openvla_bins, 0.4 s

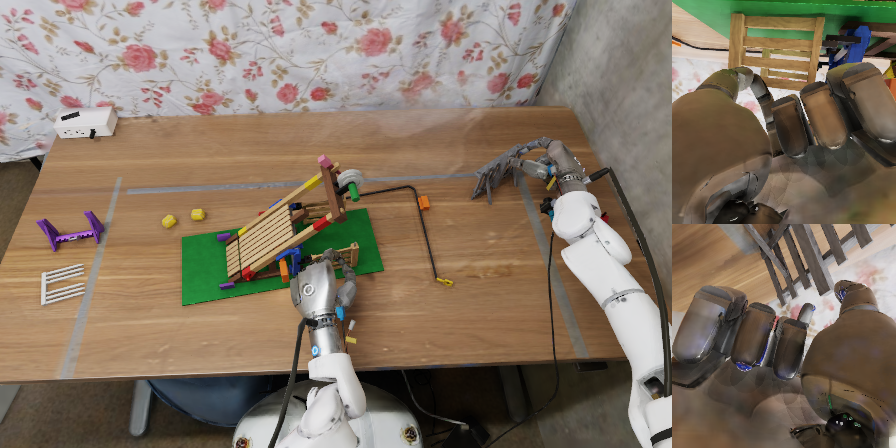R 415 -154 1029, -46 -11 88, -79 51 -34, 29, tips -45 -145 240, -42 -182 240, -19 -148 138, 2 -149 134, 22 -157 126. L 21 81 936, 34 -16 93, -73 -66 15, 0, tips -62 167 218, -65 172 221, -35 155 127, -17 158 124, 2 165 116. Camera 896, 0 -56 -83

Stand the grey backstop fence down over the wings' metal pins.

123 125 141 127 130 131 70 128 128 128 128 128 128 128 128 128 128 128 128 128 128 128 128 128 128 128 128 128 0 128 128 128 128 128 128 128 128 128 128 128 128 128 128 128
